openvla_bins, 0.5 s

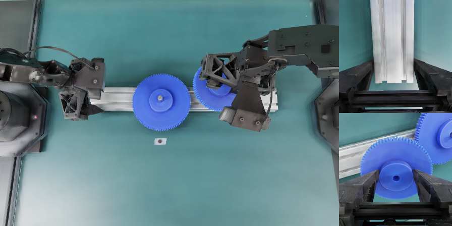R 120 -61 593, -23 17 96, -96 -21 -20, 55. L -188 -40 693, 43 22 88, -2 97 -24, 60. Camera 682, -4 -23 -97

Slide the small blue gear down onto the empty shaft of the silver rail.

119 127 131 128 128 128 48 128 128 128 128 128 128 68
